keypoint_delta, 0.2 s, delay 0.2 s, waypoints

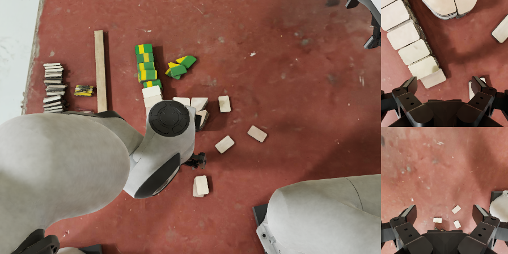R 323 609 401, 1 100 -2, 23 -2 -97, 85. L -36 909 202, 0 100 0, 98 0 -21, 85. Camera 966, 0 95 31, 100 0 0

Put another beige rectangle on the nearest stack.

R500500500500501499501500500 L521498481479500468518499537
